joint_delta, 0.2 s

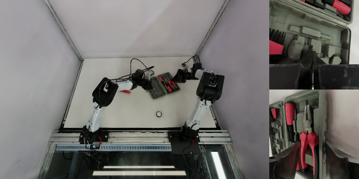R joints -17 125 83 -28 -51 -11, 447 -306 32, 44 67 -60, 26 -73 -63, 51. L joints -38 132 86 8 30 -7, 379 -117 29, 23 -82 -52, -79 -47 40, 0. Camera -120 2 851, 51 2 -86, 0 -100 -3

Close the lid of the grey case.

R525455501467517526499 L499506484470490503500
